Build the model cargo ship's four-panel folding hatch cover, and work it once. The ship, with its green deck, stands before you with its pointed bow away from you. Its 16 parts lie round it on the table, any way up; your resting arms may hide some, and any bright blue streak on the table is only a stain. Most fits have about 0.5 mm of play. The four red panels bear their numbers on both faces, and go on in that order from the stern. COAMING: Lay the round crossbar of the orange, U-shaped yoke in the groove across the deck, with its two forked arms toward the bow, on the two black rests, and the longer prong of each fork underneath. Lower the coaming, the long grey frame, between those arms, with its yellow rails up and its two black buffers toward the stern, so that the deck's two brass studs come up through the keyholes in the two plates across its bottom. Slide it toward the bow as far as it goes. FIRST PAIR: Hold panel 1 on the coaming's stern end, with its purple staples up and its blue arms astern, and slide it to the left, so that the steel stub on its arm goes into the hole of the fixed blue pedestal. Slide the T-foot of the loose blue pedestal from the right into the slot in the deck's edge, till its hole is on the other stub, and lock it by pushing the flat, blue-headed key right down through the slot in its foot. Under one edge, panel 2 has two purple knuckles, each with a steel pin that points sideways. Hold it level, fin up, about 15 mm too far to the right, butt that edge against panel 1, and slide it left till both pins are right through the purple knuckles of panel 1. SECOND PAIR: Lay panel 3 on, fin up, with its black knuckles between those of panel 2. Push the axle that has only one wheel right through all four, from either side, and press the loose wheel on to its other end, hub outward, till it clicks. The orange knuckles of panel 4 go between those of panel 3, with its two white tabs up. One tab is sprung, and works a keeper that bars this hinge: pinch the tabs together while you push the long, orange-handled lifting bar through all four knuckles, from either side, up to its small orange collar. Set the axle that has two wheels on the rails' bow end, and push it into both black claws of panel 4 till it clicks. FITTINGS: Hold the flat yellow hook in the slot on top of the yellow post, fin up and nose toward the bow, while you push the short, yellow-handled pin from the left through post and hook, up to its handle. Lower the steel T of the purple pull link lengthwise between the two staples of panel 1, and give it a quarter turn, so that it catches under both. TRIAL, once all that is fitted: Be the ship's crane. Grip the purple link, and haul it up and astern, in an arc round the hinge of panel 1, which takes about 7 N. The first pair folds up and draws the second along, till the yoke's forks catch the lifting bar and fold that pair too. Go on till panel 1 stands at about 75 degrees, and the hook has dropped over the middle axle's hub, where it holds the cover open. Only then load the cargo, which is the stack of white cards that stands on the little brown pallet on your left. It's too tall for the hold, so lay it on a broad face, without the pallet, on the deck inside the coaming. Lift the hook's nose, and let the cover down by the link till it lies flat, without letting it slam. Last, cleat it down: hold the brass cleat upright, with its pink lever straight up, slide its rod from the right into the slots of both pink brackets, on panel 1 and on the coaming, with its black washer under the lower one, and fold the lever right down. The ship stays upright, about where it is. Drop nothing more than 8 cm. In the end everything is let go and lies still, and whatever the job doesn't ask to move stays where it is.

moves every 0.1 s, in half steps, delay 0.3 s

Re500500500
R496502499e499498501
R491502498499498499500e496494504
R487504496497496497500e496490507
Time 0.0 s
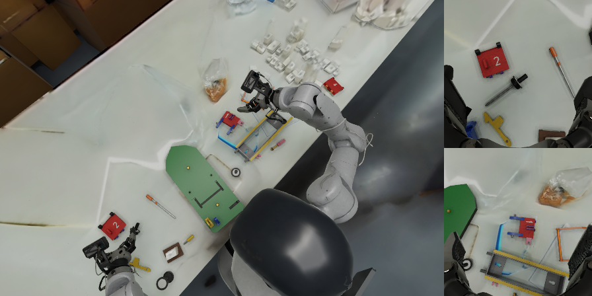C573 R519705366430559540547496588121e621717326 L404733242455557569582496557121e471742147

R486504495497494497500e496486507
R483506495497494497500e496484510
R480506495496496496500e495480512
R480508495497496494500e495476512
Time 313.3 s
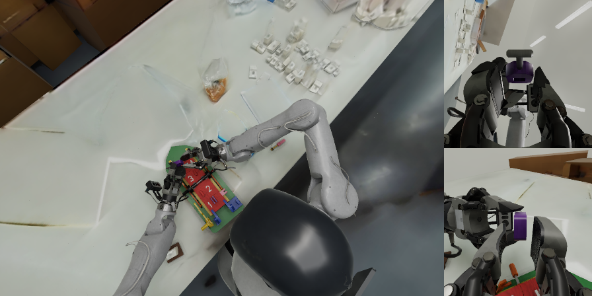C573 R455735307405487473471512595028e574688339 L452733308516494599458409501029e434688187

R490496499
R497498500
hold
hold
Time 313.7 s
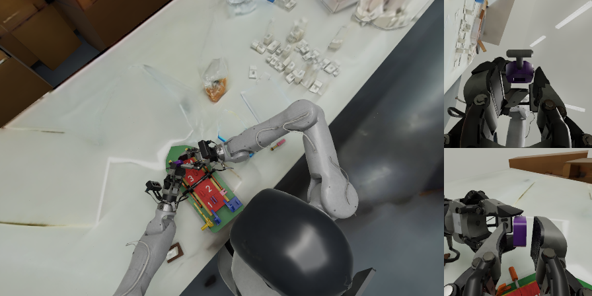C573 R453735306405487473471512595028e573688338 L452733308516494599458409501029e434688187

hold
R499500501499500501472
R499500501499500501472
R499500501500500500484
R500498500500500500486
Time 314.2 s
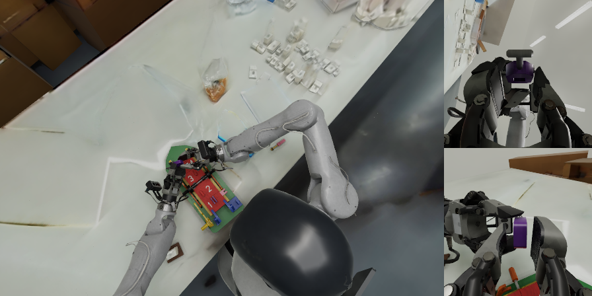C573 R453735306405487473471512595022e572688338 L452733308516494599458409501029e434688187

R500498500500500500486
R500500500500500500486
R499500499
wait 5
L500500500500500500518
L500502500500500500518
L501502501500500500515
Le499516486
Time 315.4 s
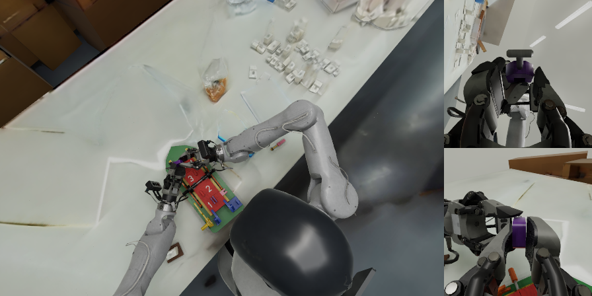C573 R453735307405486473472512595015e572689338 L452733308516494599458409501030e434688187

L496504483e499518469
L487504467
L488508454
L491508448
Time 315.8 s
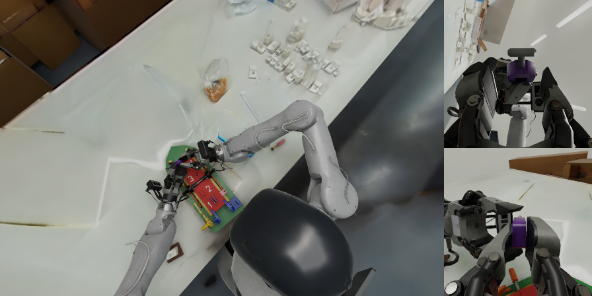C573 R453735306405486473471512595015e572689338 L452733307516493598458409501045e434689184

L490506455
L493504466e504512455
L498502482e501514469
L495502493
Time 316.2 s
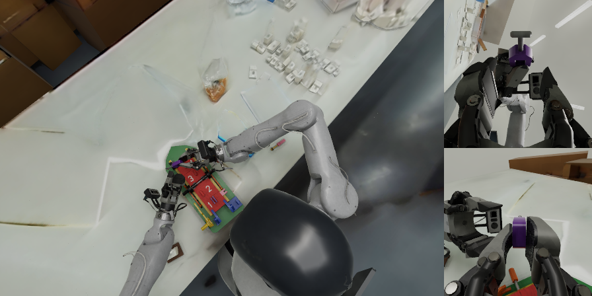C573 R453735306405486473471512595015e572689338 L450734299516494599458409501045e434690177

hold
hold
hold
R505502494506492500490 L492510482492502509534
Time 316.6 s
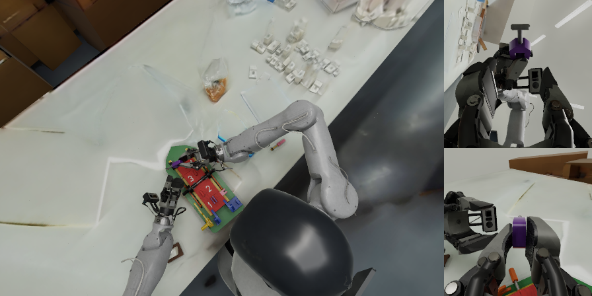C573 R453735306405486473471512595015e572689338 L450734296516494599458409501045e434691172

R511504488513484498490 L487516464487502518534
R522510482524472495490 L467528432476502532523
R529512475532462491490 L463540407465504544506
R530514473538456491490 L450540395463502550500
R533514467542452492490 L454536393463504553500
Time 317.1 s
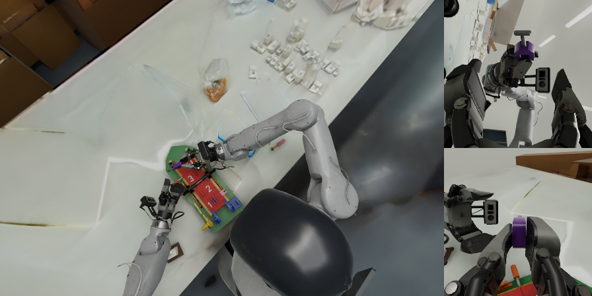C573 R455736304407489464463507593015e572687338 L449737291518503598467406509076e435688167

R533516467542452492490 L459530408469504545500
R533514467542450492490 L464520424475502537500
R533514467542450492490 L476514449483502525500
R533514467542450492490 L486504468491502516500
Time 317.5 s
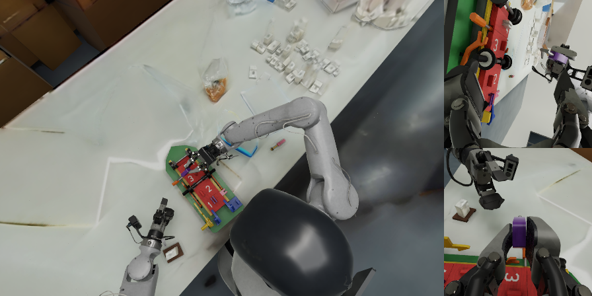C573 R462739297424508435435487575015e570679337 L442748270515537592502407537079e441680148

R534514466541450491490 L495504485495502509500
R534514466541450491490 L498500496
R535516464541450491490
R534514463541448491490
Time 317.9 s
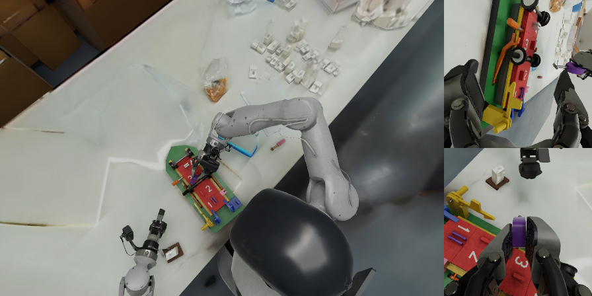C573 R470743290453534419412475540015e563671333 L438751261509549587518414547079e447680138

R532514462541448491490
R531512463541448494490e437444426
R534514463542448492490e438442414
R538518467545448490490
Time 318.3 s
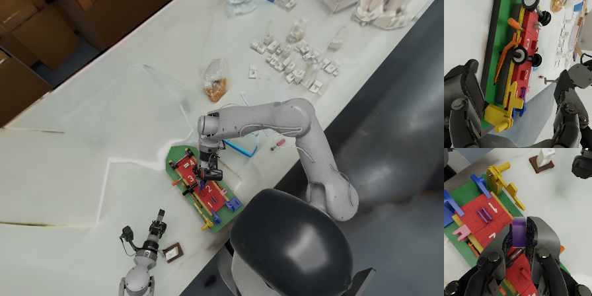C573 R478746284486560421403476498015e554663324 L438751260509550586519414547079e447681137

R537516466539450490490
R534514466536452493490
R526528475528464493490e463480425
R518540481520476493490e465496444
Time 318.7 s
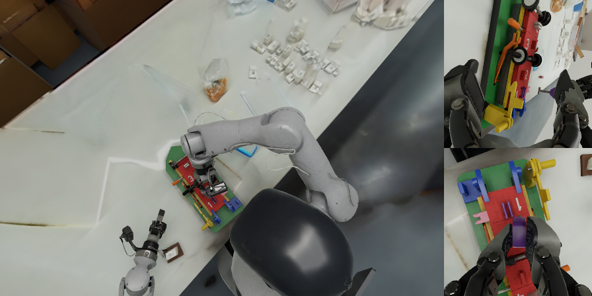C573 R486749277515580442410487458015e543654310 L438751260509550586519414547079e447681137

R513544495511488497490
R506538500504496498490
R504522501
R503508500
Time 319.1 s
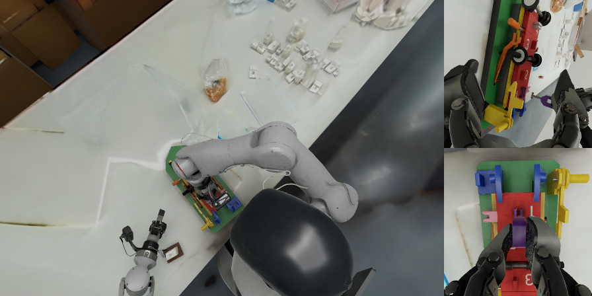C573 R490755273529588461421499438015e536651298 L438751260509550586519414547079e447681137

hold
hold
R501506501
R501512501500496500490
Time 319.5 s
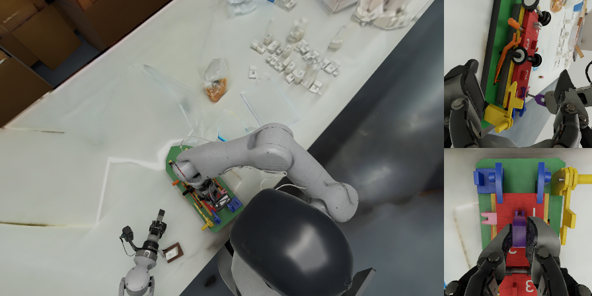C573 R490758273530588463422500438015e535653298 L438751260509550586519414547079e447681137

R501512501
R501510501
R501508501
R501510501
R501510501
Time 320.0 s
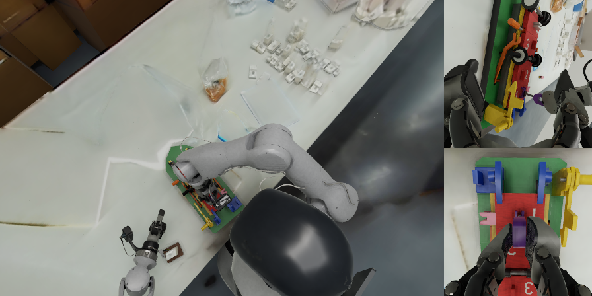C573 R490760273530588463423500436015e534653298 L438751260509550586519414547079e447681137

R501510501
R501512501
R500512503
R500512500
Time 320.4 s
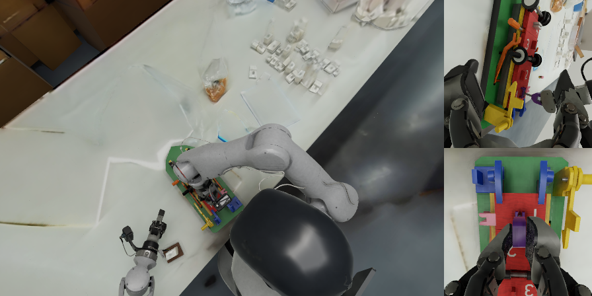C573 R490762273531588463423500436015e534654298 L438751260509550586519414547079e447681137

R500508500
hold
R500500500
hold
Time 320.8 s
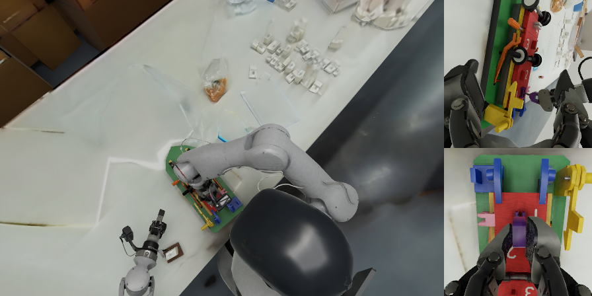C573 R490763273530588463423500436015e533655299 L438751260509550586519414547079e447681137

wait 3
R501500501
R501500501500510497490
R500500500500522497490
R501500501500530500490
R501500501499532501490
R500500503500538500490
R499500501500542500490e517474496
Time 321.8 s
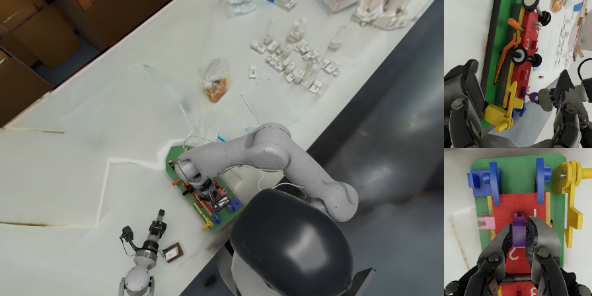C573 R490763273528587460417501445015e534655300 L438751260509550586519414547079e447681137

R499500501500546500490e518466486
R500500503501552499490
R500500503500558500490
R500500503501562501490
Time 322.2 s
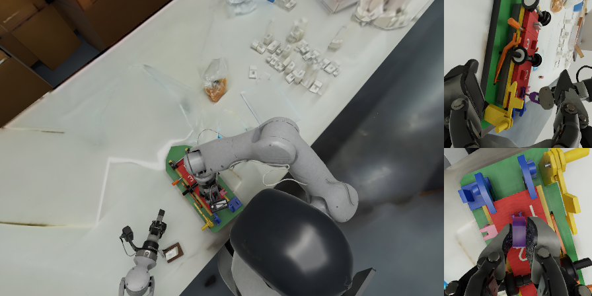C573 R490763273514587453404500471015e539651302 L438751260509550586519414547079e447681137

R502500504501562501490
R502500504501562499490
R502500504501560499490
R503500503501558499490
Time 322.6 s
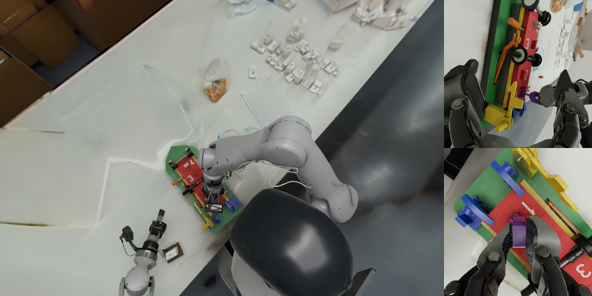C573 R489763273493587451401500515015e543644299 L438751260509550586519414547079e447681137

R504500501500554500490
R504500501500550500490
R503500500501540499490e517488499
R504500498501530499490e516492506
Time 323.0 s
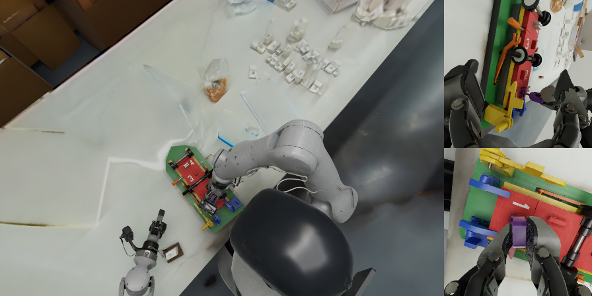C573 R489763274472587459417500556015e547638294 L438751260509550586519414547079e447681137

R504500496499516499490
R506500497
R503500497
R503500497
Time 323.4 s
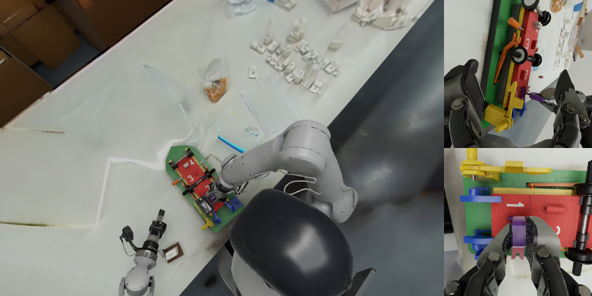C573 R490763275462587469436500577015e550635292 L438751260509550586519414547079e447681137

R503500497
R503500497
R503500497
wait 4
R500494500
R499490501
R497486503500498500490
R494488503
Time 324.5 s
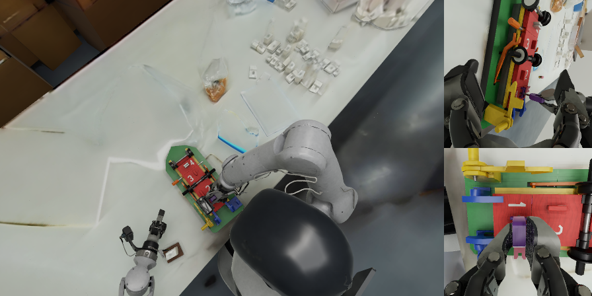C573 R490763274463587468436501577015e550635293 L438751260509550586519414547079e447681137

R494488503
R496486502499500499490
R496484502
R494488503
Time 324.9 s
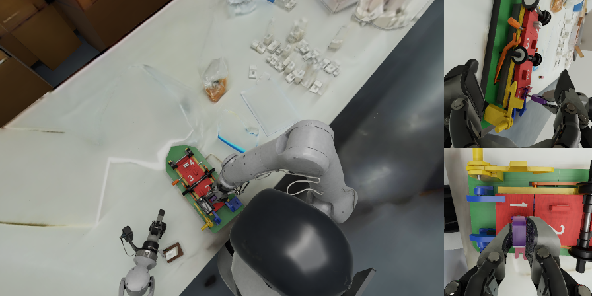C573 R491761274464588468436502577015e551634292 L438751260509550586519414547079e447681137

R496490502499500501490
R497488500
R496486502499500499490
R496488502
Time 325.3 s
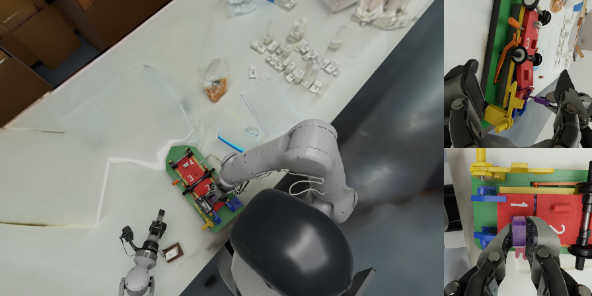C573 R491759274465588467436504576015e553633292 L438751260509550586519414547079e447681137

R496488502
R497488500497502500490
R499486499
R497490500
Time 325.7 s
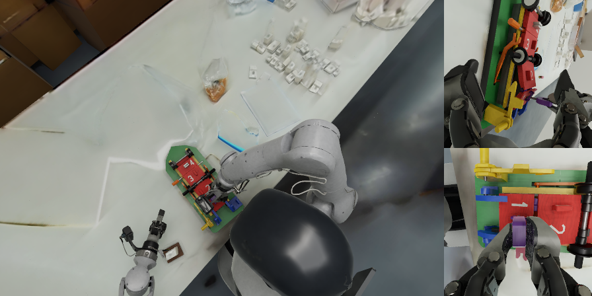C573 R491757274466588466435505576015e554632292 L438751260509550586519414547079e447681137

R499490499499500499490
R500488497
R498486496497500500490
R500486497
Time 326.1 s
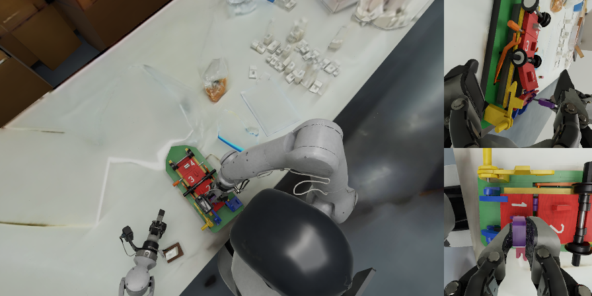C573 R491755274467588465436507577015e555631292 L438751260509550586519414547079e447681137

R500486497497500500490
R501488496
R500488494499500499490
R500488494497500497490
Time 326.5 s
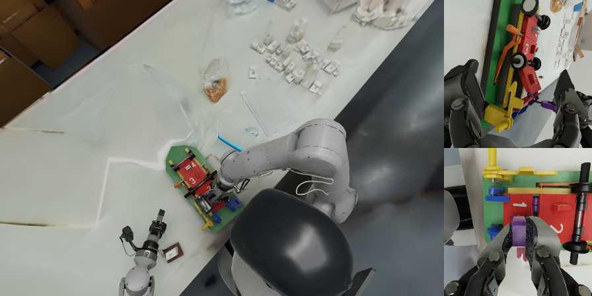C573 R492753273468587463436509576015e557631291 L438751260509550586519414547079e447681137

R500488494e510498507
R501488496497500500490
R501488493
R501490493497500500490
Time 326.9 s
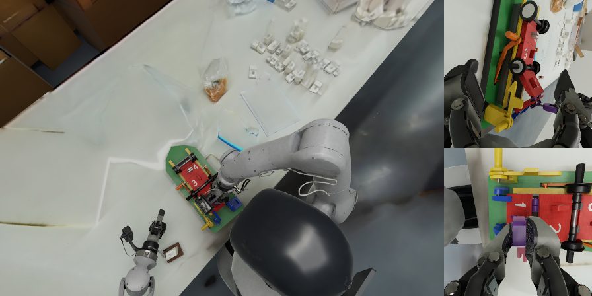C573 R493752272470587462436511576015e558630291 L438751260509550586519414547079e447681137

R502490491
R505490491
R505488488497500500490
R502492491
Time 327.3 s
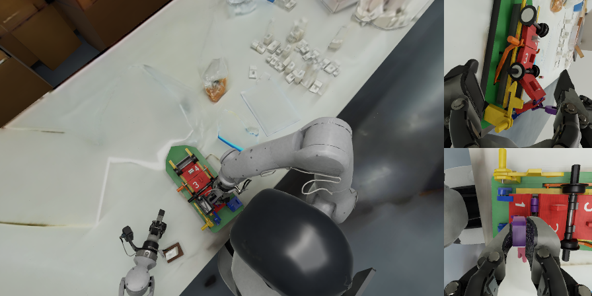C573 R494750271470587461436512576015e560629292 L438751260509550586519414547079e447681137

R502492491
R505492491
R505492488
R502494491
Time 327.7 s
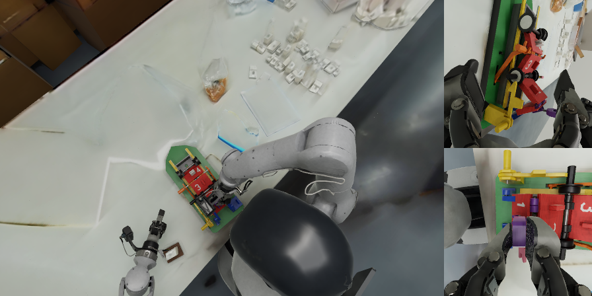C573 R495749269470587460436513576015e561629291 L438751260509550586519414547079e447681137

R504494490
R505494491
R506492487
R504494490
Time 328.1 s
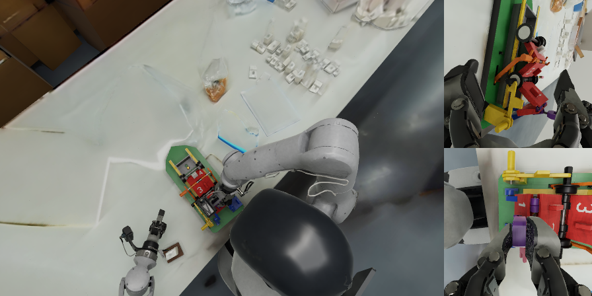C573 R496748268470587460436513576015e563628290 L438751260509550586519414547079e447681137

R504496490
R507496490
R507494490
R505496491
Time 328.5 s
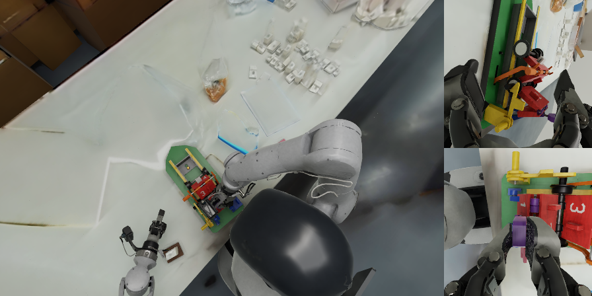C573 R497747267470587460436513576015e564627289 L438751260509550586519414547079e447681137

R503498494
hold
hold
R497498500
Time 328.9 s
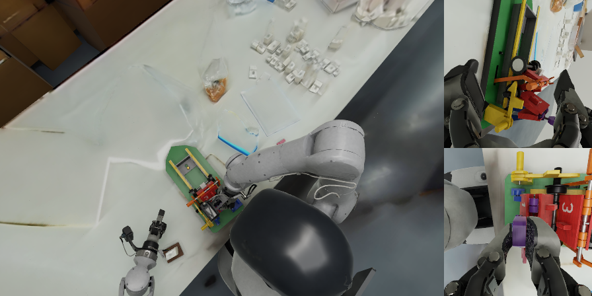C573 R498746265471587460436514576015e565626289 L438751260509550586519414547079e447681137

R497498500
hold
hold
R494502503496500496490
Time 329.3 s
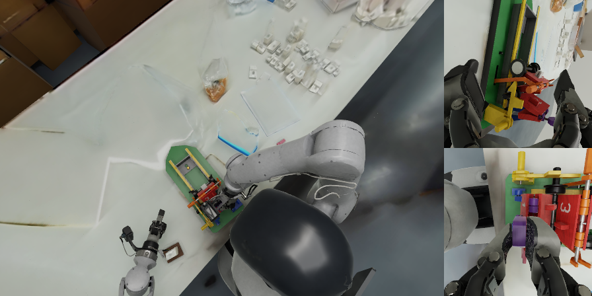C573 R498746265471587460436514576015e565626289 L438751260509550586519414547079e447681137

R495506506491500492490
R495510509488500489490
R496508507491500492490
R496508507491502492490
R498508509490502491490
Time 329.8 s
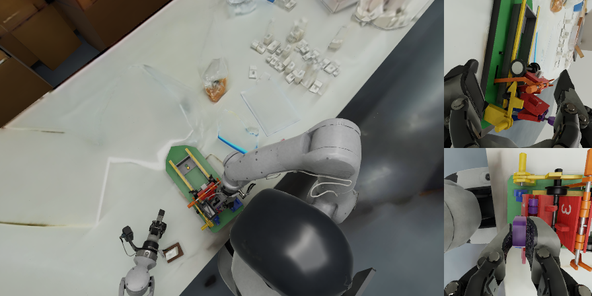C573 R498747265474586456436519575015e563628290 L438751260509550586519414547079e447681137

R496510510488500489490
R496508507493500493490e491516527
R499504504e499508518
hold
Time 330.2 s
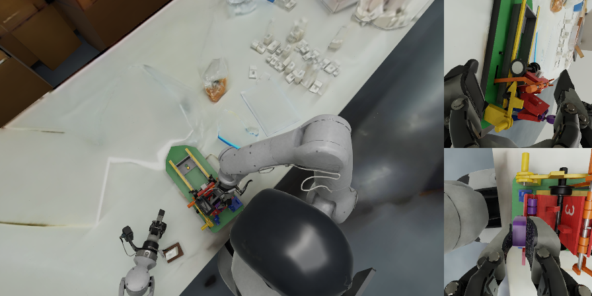C573 R497748266479584449438528573015e560630294 L438751260509550586519414547079e447681137

hold
R500502500500500500522
R501502501500500500522
R501502501500500500518
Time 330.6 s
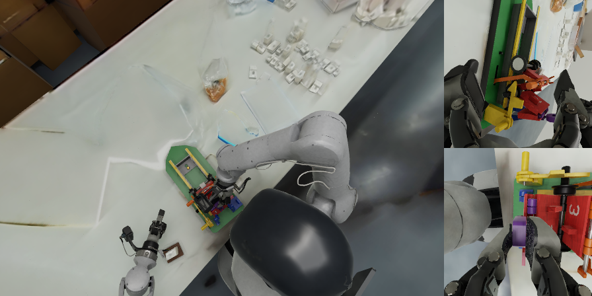C573 R497748266480583448438531572015e559632297 L438751260509550586519414547079e447681137

hold
hold
hold
hold
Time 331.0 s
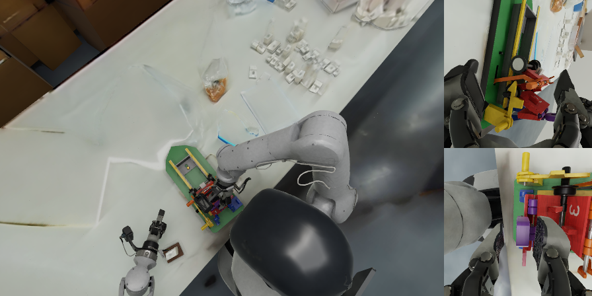C573 R497748266480583447438531572035e559632297 L438751260509550586519414547079e447680138

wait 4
Le494476516
Le487452532
Le486440542
Le488442546
Le491444549
L500502497e491446551
